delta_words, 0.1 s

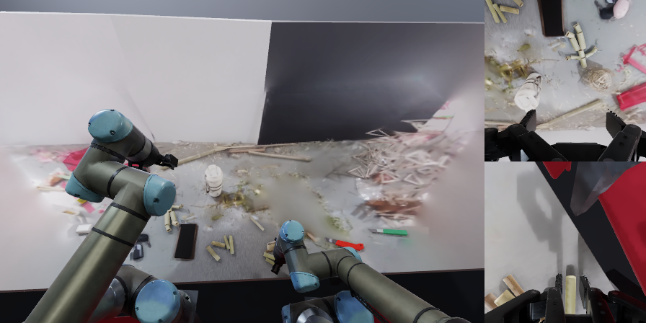R 184 937 307, 0 100 0, -51 0 -86, 24. L -273 545 504, 1 89 46, -100 -2 5, 88. Camera 962, 2 71 70, 100 -3 0

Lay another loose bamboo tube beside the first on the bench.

R right 1 down 8 near 1 tipaway 0
